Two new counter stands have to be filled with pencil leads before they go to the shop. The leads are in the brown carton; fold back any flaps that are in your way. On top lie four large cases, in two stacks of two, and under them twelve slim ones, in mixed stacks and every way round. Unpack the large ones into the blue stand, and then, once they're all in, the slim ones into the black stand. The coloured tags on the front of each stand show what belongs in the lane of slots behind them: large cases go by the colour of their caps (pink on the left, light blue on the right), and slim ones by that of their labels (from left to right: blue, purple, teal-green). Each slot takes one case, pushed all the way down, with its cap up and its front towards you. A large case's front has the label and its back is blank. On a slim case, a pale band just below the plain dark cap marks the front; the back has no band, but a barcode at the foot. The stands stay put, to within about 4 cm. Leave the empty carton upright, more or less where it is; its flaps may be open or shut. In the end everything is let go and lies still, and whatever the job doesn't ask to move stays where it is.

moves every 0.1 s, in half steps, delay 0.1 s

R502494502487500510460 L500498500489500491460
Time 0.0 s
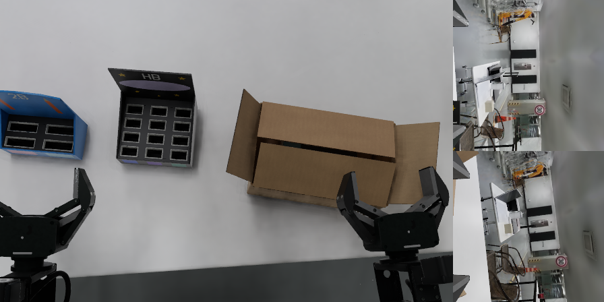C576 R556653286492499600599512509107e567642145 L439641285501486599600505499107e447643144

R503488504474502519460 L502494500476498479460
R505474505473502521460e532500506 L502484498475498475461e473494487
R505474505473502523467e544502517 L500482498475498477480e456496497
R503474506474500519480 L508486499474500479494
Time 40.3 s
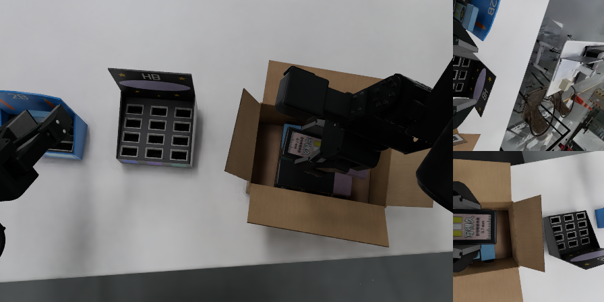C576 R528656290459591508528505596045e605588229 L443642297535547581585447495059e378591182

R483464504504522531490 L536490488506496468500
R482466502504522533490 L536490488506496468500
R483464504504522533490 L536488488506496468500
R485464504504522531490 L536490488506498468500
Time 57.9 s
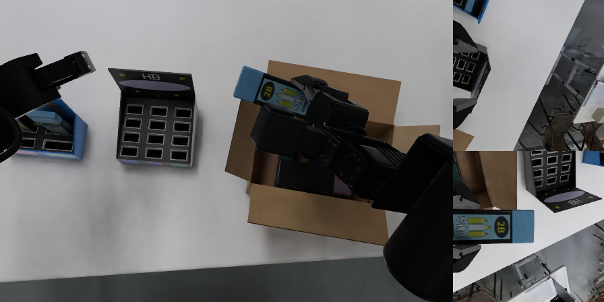C576 R523653308469567567536442574046e603607222 L451640312531577556584450522059e400611208

R466488518519506508490 L551486514492492483500
R470492519519506506490 L551484514492494481500
R464482530527508509490 L558482517489490476500
R470490519519506508490 L551484512492494483500
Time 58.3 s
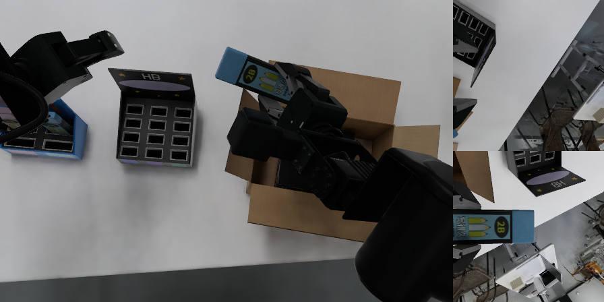C576 R515650313469551580543433560046e598613221 L463636316539575553573440531059e406614213

R472492519519508506490 L551484512492494483500
R471486525523508507490 L553484514490492481500
R468490518519506508490 L553484512492494483500
R485496510510504503490 L527492507495496491500
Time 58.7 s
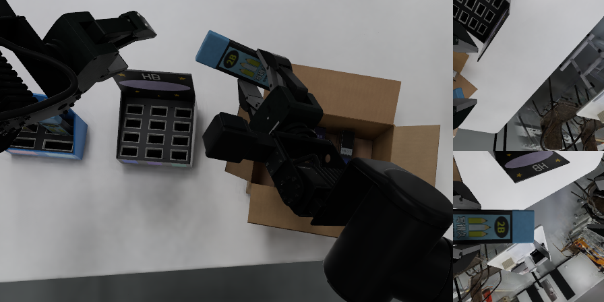C576 R509648317471537588549427547046e592617220 L473633318546573551564433538059e412616217

R487498509508502503490 L522492505497496492500
R488492513512504503490 L524492505495496489500
R485496510510504503490 L526492505495498489500
R487496509508502503490 L519492506497496494500
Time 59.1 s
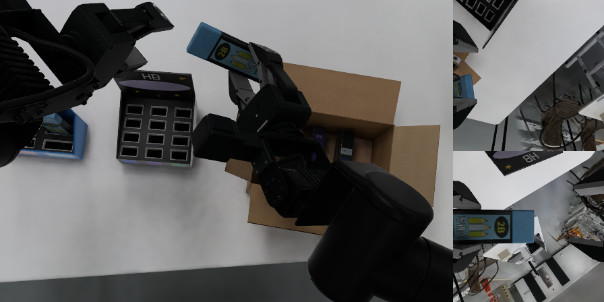C576 R506647319472531591551425541046e589620220 L478632319549571550558430542059e416616219

R491496507508502503490 L515492506497496494500
R493498507506502501490 L516492504
R491498505506502501490 L514494504498498496500
R491494507506502503490e485512494 L514494504497498494500
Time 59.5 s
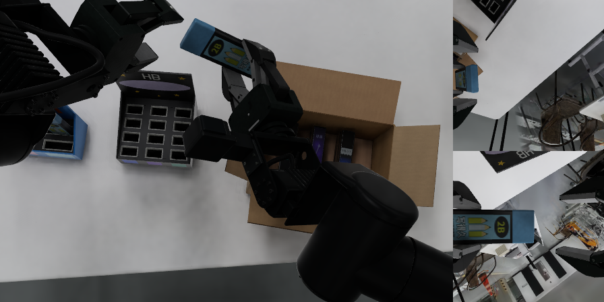C576 R505646321473526593553424537046e586621220 L481631321551570550555429544059e418617220

R491496505506502503490 L514496502497498494500
R498498504 L506496501
R502498504
R503496504
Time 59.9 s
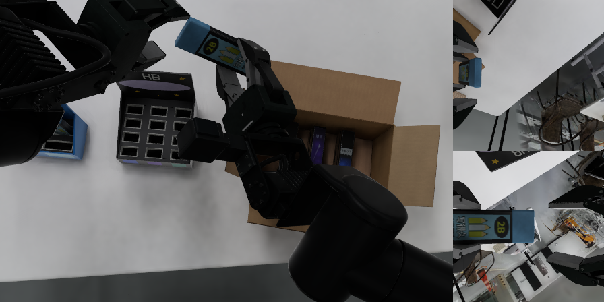C576 R503646321473524593554423535046e585623219 L483630321552570550553428546059e419617220

R502494504
R502494504
R502496502
hold
hold
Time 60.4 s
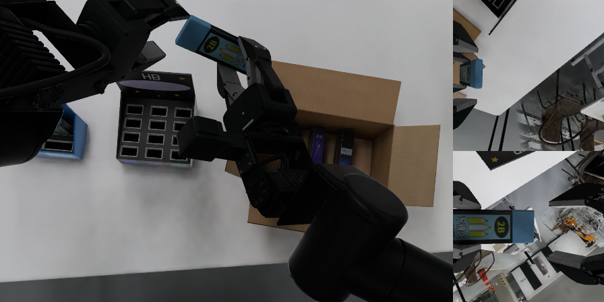C576 R503646321473524593554423535046e585623219 L483630321552570549552428546059e420617220

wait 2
L509514509
L518528516
L524536519
L522536521500500502500
L513522512500500502473
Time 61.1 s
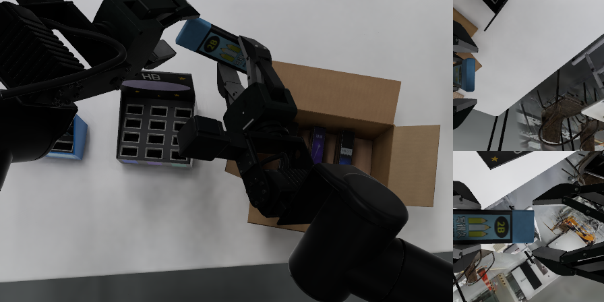C576 R503646321473524593554423535046e585623219 L487636325552569550552428546059e422617222

L506508503498500502473
L500500502500500502481
L500502500500500500488
L500504500500500500487
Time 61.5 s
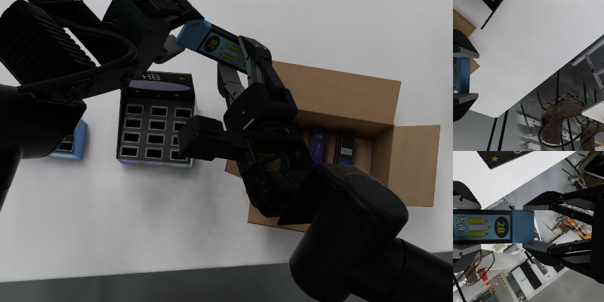C576 R504646321473524593554423535046e585623219 L487637325552570549552428546045e424617223

L500504500500500500487
R500500500500500500515
R500500500500500500515
R498500500500500500512
hold
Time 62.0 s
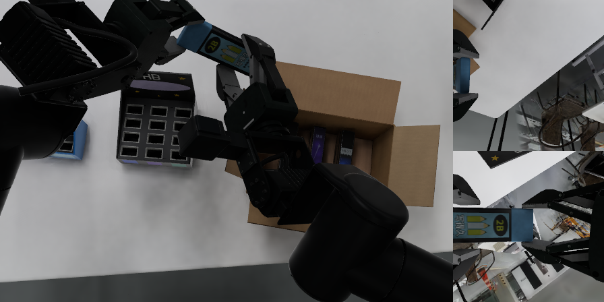C576 R504646321473523594554423535059e585623219 L487637325552570549552428546045e424617222

hold
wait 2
R508494471
R517488444
R520488430
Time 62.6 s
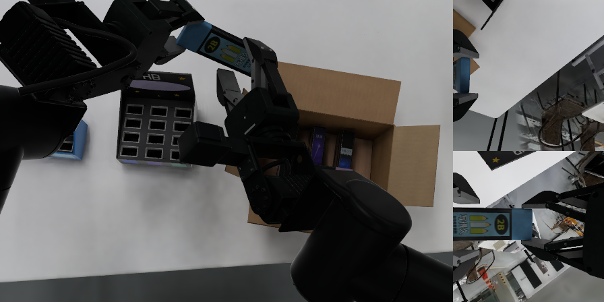C576 R505644316473523594554423534059e587623218 L487637325552570549552428546045e422617222

R524502452484496498495 L474498483505504511490
R525514473470492496494 L449496468509510523490
R523502493480494498500 L459498473508508519490
R521500492482494498500 L463496469510508517490
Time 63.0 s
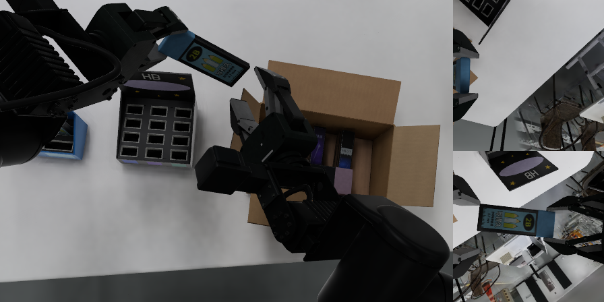C576 R509645309470536588551428547054e594621216 L480637321546573551562433541045e417616219

R526512485472492495500 L450498460511512524490
R523502495480496496500 L459498471508508519490
R523500495482496498500 L461496471508508517490
R524512485472492497500 L450496462512512522490
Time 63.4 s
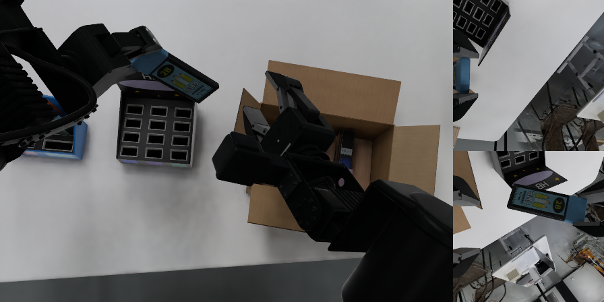C576 R513648305467552578546437562054e598617218 L471637314539575553573440531045e409615214

R525504495480496496500 L457496473508508517490
R523500495482494496500 L461496471508508517490
R524512485472492497500 L450496464511510524490
R525508495480496496500 L459496473508508517490
